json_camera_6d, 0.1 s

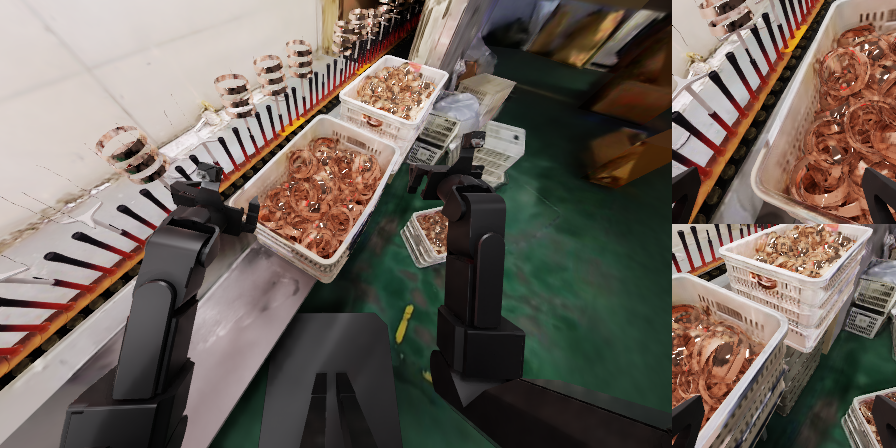R 233 -134 452, -3 -65 76, 100 0 4, 99. L -229 -67 411, -3 -61 79, 93 27 24, 99. Base. Camera 730, 4 -49 -87
{"right": {"position": [0.233, -0.134, 0.452], "rotation": [0.024, -0.763, -0.646, 0.999, 0.000, 0.038], "gripper": 0.099}, "left": {"position": [-0.229, -0.067, 0.411], "rotation": [0.363, -0.743, -0.563, 0.931, 0.271, 0.243], "gripper": 0.099}, "base": [0.000, 0.000, 0.000]}

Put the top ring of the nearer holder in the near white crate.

{"right": {"position": [0.233, -0.134, 0.452], "rotation": [0.025, -0.765, -0.644, 0.999, 0.000, 0.038], "gripper": 0.099}, "left": {"position": [-0.229, -0.067, 0.411], "rotation": [0.362, -0.743, -0.563, 0.932, 0.270, 0.242], "gripper": 0.099}, "base": [0.009, -0.003, 0.000]}
